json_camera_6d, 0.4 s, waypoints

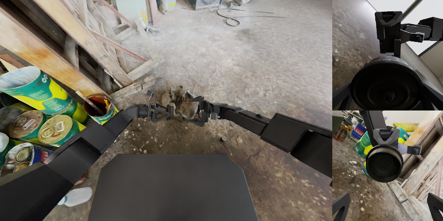R 114 1 567, -100 -1 3, 0 -97 -24, 99. L 6 8 565, 100 5 5, 3 27 -96, 82. Base. Camera 785, 0 -50 -86
{"right": {"position": [0.114, 0.001, 0.567], "rotation": [-0.031, 0.242, -0.970, 0.002, -0.970, -0.242], "gripper": 0.099}, "left": {"position": [0.006, 0.008, 0.565], "rotation": [0.058, -0.963, -0.264, 0.033, 0.266, -0.963], "gripper": 0.082}, "base": [0.000, 0.000, 0.000]}

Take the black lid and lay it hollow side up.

{"right": {"position": [0.109, 0.001, 0.566], "rotation": [-0.023, 0.243, -0.970, 0.004, -0.970, -0.244], "gripper": 0.100}, "left": {"position": [0.005, 0.000, 0.558], "rotation": [0.005, -0.967, -0.256, 0.002, 0.256, -0.967], "gripper": 0.041}, "base": [0.000, 0.000, 0.001]}
